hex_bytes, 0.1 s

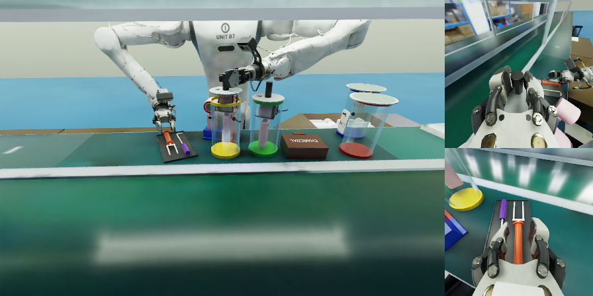R -246 365 810, 34 32 -88, -93 -3 -37, 41. L 6 142 738, -85 7 -53, -53 2 85, 24. Camera 441, 0 50 87, 100 1 0

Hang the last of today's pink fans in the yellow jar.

807802802800800800A5C7D48038008187F67FEFFF
